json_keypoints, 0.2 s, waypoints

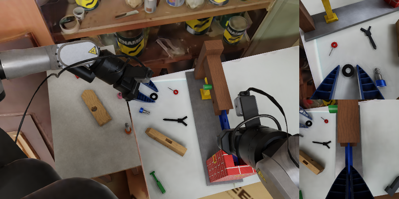R 435 -48 133, 30 37 -88, 76 -64 -1, 4. L 415 216 11, 36 -68 -64, -89 -47 0, 38. Camera 152 -21 775, 29 28 -91, 69 -72 0
{"right": {"points": [399.2, -92.2, 238.0, 426.1, -39.9, 132.7, 444.4, -55.3, 132.5]}, "left": {"points": [372.2, 297.3, 88.6, 389.7, 202.7, 11.3, 440.8, 229.6, 11.6]}}

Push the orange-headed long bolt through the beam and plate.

{"right": {"points": [399.0, -92.1, 238.0, 427.4, -41.1, 132.7, 442.7, -54.0, 132.5]}, "left": {"points": [372.2, 297.3, 88.6, 388.8, 202.2, 11.3, 441.7, 230.0, 11.6]}}
